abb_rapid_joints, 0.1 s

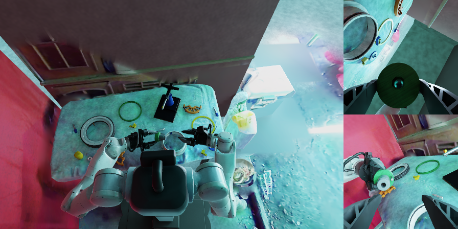R joints -107 -72 109 -117 15 43 77, 322 -122 220, 34 91 -24, 79 -42 -45, 63. L joints 100 -45 -75 -114 -163 36 32, 324 28 210, 29 -94 -16, 51 0 86, 58. Camera -169 -33 1320, 50 -3 -86, -5 -100 0
T_ROB_R: MoveAbsJ [-106.6,-71.6,109.2,-116.7,15.1,42.8,77.1], vmax, fine, tool0;
T_ROB_R: g_MoveTo 63.4;
T_ROB_L: MoveAbsJ [100.1,-44.9,-75.4,-114.2,-162.7,36.3,31.6], vmax, fine, tool0;
T_ROB_L: g_MoveTo 57.7;

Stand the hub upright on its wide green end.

T_ROB_R: MoveAbsJ [-107.1,-69.5,107.0,-116.0,19.2,41.5,75.5], vmax, fine, tool0;
T_ROB_R: g_MoveTo 62.4;
T_ROB_L: g_MoveTo 44.4;
